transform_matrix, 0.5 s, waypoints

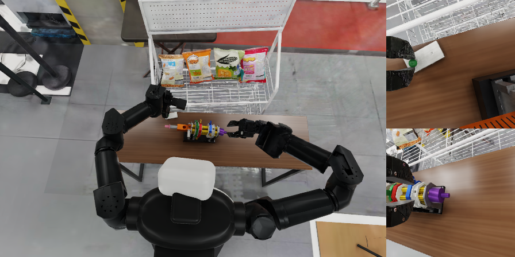R 428 -179 189, 25 48 -84, -96 4 -26, 28. L 555 165 49, -1 1 -100, -97 26 1, 14. Camera 4 -26 1327, 35 2 -94, 5 -100 -1
right matrix: 0.096 -0.964 0.249 0.428 -0.876 0.037 0.481 -0.179 -0.473 -0.264 -0.841 0.189; gripper: 0.028
left matrix: -0.260 -0.966 -0.006 0.555 -0.966 0.260 0.008 0.165 -0.006 0.008 -1.000 0.049; gripper: 0.014

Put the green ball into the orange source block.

right matrix: 0.095 -0.964 0.249 0.428 -0.876 0.038 0.481 -0.179 -0.473 -0.264 -0.841 0.189; gripper: 0.029
left matrix: -0.263 -0.965 -0.005 0.488 -0.958 0.261 0.116 0.088 -0.111 0.035 -0.993 0.170; gripper: 0.000
